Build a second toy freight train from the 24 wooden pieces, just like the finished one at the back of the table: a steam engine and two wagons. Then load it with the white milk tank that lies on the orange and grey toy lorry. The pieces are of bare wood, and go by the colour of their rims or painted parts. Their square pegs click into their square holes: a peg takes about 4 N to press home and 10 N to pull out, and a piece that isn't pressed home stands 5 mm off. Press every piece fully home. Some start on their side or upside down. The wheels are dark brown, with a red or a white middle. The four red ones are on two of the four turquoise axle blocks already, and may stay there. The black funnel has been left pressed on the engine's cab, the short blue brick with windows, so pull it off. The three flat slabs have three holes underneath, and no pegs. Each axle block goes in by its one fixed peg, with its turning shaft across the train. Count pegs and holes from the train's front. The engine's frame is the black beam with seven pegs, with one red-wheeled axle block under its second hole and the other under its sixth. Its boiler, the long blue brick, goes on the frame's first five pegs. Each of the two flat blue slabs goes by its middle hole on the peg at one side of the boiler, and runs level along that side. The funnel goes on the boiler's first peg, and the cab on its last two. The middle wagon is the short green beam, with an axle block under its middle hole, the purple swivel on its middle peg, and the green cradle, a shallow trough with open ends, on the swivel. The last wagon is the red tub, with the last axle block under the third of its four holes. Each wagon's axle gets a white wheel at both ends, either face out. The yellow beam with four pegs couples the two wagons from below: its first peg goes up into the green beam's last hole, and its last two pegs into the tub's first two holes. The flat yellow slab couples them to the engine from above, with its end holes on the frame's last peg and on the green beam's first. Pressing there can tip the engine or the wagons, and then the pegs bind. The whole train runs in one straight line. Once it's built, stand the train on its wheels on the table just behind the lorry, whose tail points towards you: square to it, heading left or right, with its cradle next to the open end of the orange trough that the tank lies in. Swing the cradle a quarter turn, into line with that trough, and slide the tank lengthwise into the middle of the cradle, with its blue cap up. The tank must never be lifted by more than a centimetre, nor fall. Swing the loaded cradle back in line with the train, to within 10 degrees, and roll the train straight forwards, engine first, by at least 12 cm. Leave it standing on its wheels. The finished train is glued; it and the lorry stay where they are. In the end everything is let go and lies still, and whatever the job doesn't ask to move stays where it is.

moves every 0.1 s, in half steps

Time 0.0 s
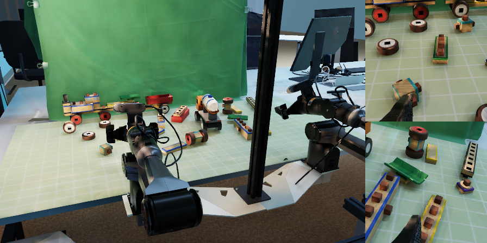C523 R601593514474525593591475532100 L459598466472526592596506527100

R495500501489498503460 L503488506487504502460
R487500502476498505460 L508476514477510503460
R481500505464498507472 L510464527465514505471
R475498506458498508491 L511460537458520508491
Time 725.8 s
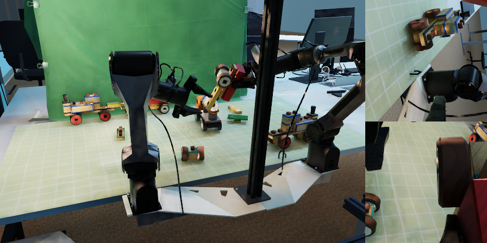C523 R545567503407536510497467594052 L519579478586536536542410490057

R509522512502508492490 L471508538492504521500
R509522512502508492490 L469516545491502523500
R509522512501506491490 L464520551490500524500
R509524512500506493490 L458522556492498525500
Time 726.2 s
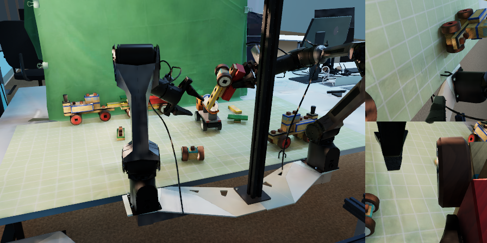C523 R545567503407535510498467594052 L512584485580551531556417494057

R509524512500506493490 L451524560494496526500
R508524509501506491490 L449524560494494526500
R508524509501506491490 L447524559494494526500
R508524509501506491490 L465512544497496517500
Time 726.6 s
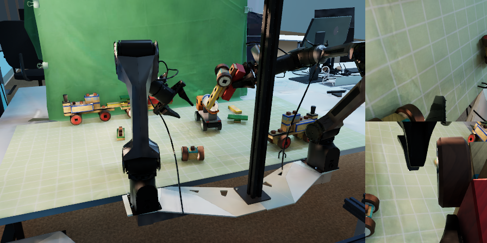C523 R545567503407535510498467594052 L503591494569565530569427499057

R509524512501506491490 L463512543497496517500
R509524512501506491490 L457514547499494518500
R509524512502506492490 L445518554497494521500
R510524511501506491490 L461510542500494516500
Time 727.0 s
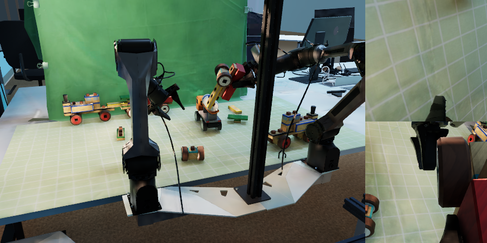C523 R545566503407535510498467594052 L494596500561574528577436502057

R508526509501506491490 L460510541500494516500
R508526509501506491490 L455512546499494518500
R510526511501506491490 L444516553499492522500
R509526512501506491490 L460508541500492516500
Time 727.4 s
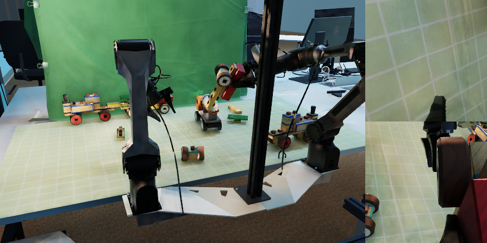C523 R545566503407535510498467594052 L486600507551582527584446505057

R509524512501506491490 L458506540500492516500
R508524509501506491490 L450508545500494516500
R508526509501506491490 L439514553500492521500
R510526511501506491490 L456506539501492514500
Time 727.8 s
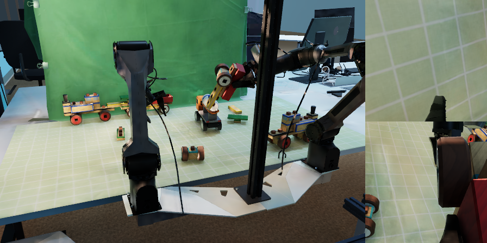C523 R545566503407535510498467594052 L476605513540588526590457508057

R509526512502506492490 L455506538503492515500
R509526512502506492490 L450506542503494518500
R508526509502506492490 L438510552503492523500
R508526509501506491490 L454504540503492515500
